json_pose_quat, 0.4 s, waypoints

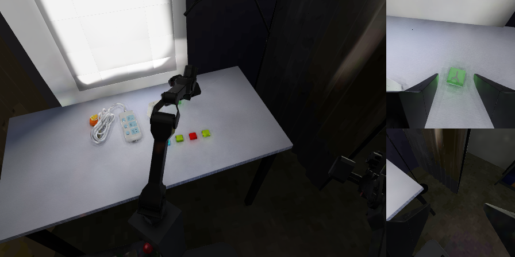R 352 -253 274, 76 -2 -65, -1 -100 1, 86. L 510 514 50, 32 56 -77, 87 -49 1, 56. Camera -167 -27 864, 52 35 -78, 55 -83 0
{"right": {"position": [0.352, -0.253, 0.274], "rotation": [0.008, 0.909, -0.004, 0.418], "gripper": 0.086}, "left": {"position": [0.510, 0.514, 0.050], "rotation": [0.169, -0.811, -0.474, -0.298], "gripper": 0.056}}

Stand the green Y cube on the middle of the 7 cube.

{"right": {"rotation": [0.007, 0.908, -0.004, 0.418]}, "left": {"position": [0.515, 0.522, 0.022], "rotation": [0.168, -0.812, -0.473, -0.297], "gripper": 0.057}}
